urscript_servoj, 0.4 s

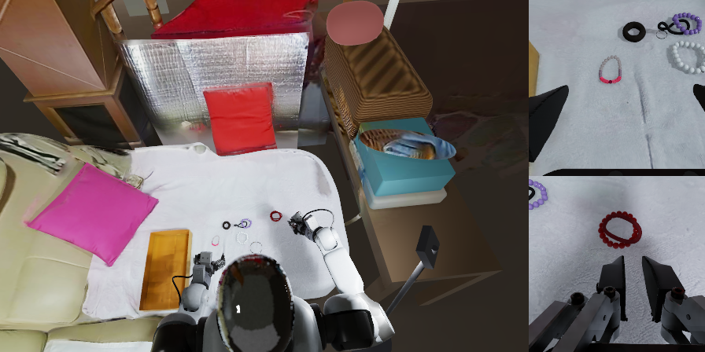R joints -59 64 17 88 7 -30 -27, 547 -177 91, 64 40 -65, 54 -84 2, 17. L joints 90 -70 -22 -115 -14 27 -5, 412 207 117, 80 -13 -59, -17 -99 -1, 98. Camera -90 -20 1433, 57 -3 -82, -10 -99 -3
servoj([-1.0368, 1.1177, 0.2953, 1.5366, 0.1300, -0.5298, -0.4629]) # right
rq_move(212) # right
servoj([1.5763, -1.2133, -0.3905, -2.0053, -0.2460, 0.4631, -0.0895]) # left
rq_move(0) # left

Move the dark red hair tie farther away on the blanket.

servoj([-0.6273, 1.1293, 0.0687, 1.0300, 0.0477, -0.3236, -0.7615]) # right
rq_move(217) # right
